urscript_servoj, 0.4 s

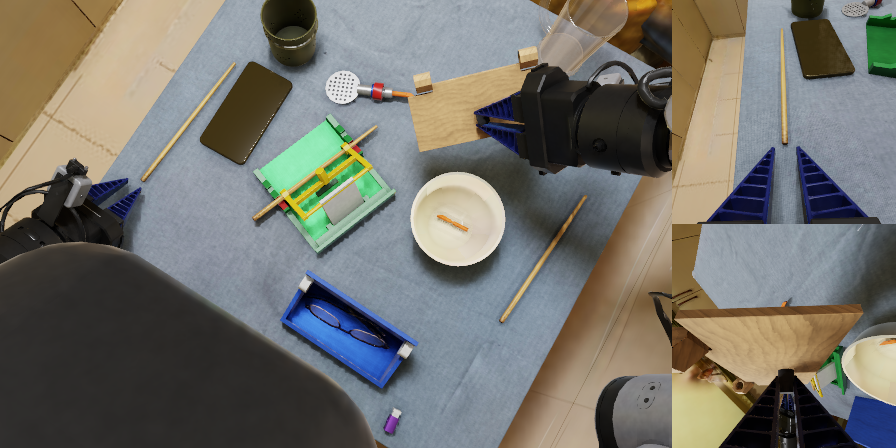R joints -69 -41 53 -48 -114 70 -50, 485 -82 185, 6 64 -76, -53 -63 -57, 15. L joints 47 32 -12 -109 -135 6 -67, 181 317 28, 81 -6 -58, -7 -100 0, 24. Camera 167 -56 904, 14 9 -99, 52 -85 0
servoj([-1.2049, -0.7132, 0.9258, -0.8330, -1.9844, 1.2164, -0.8803]) # right
rq_move(218) # right
servoj([0.8220, 0.5503, -0.2112, -1.9000, -2.3571, 0.1105, -1.1704]) # left
rq_move(196) # left

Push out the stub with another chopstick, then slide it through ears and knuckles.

servoj([-1.2066, -0.7114, 0.9212, -0.8330, -1.9858, 1.2102, -0.8777]) # right
rq_move(255) # right
servoj([0.8032, 0.5431, -0.2077, -1.8886, -2.3569, 0.0986, -1.1687]) # left
rq_move(193) # left
